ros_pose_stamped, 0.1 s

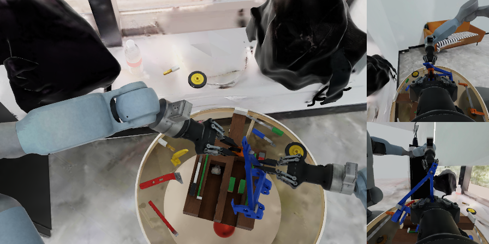R 481 -54 266, -14 97 -17, 99 15 3, 12. L 468 12 336, 16 -80 -58, -99 -16 -4, 20. Camera 129 17 1232, 37 15 -92, 39 -92 0
right_pose: {position: {x: 0.4813, y: -0.0544, z: 0.2662}, orientation: {x: -0.491, y: -0.586, z: -0.428, w: 0.481}}
right_gripper: {position: 0.0120}
left_pose: {position: {x: 0.4680, y: 0.0124, z: 0.3356}, orientation: {x: 0.671, y: -0.582, z: 0.362, w: 0.282}}
left_gripper: {position: 0.0199}

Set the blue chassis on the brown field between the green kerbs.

right_pose: {position: {x: 0.4816, y: -0.0542, z: 0.2664}, orientation: {x: -0.491, y: -0.586, z: -0.429, w: 0.481}}
right_gripper: {position: 0.0000}
left_pose: {position: {x: 0.4716, y: 0.0127, z: 0.3365}, orientation: {x: 0.673, y: -0.577, z: 0.314, w: 0.341}}
left_gripper: {position: 0.0077}
